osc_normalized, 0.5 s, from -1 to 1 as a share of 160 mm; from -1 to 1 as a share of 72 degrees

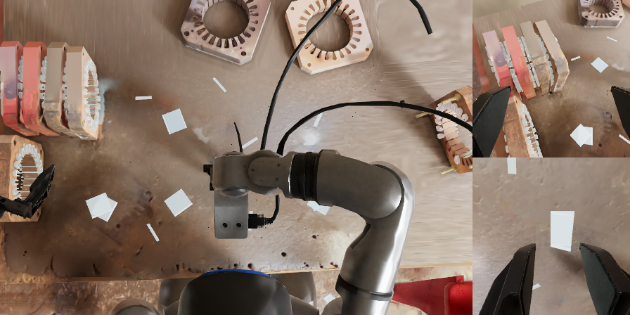R 217 7 25, 0 -2 -100, 0 100 -2, 35. L 228 279 228, 73 -29 -61, -35 -94 3, 82. Camera 155 16 863, 12 -2 -99, 0 -100 2

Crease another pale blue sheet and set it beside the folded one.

[-0.125, 0.347, 0.068, 0.004, 0.001, 0.320, -0.37, 0.000, 0.000, 0.000, 0.000, 0.000, 0.000, -1.00]
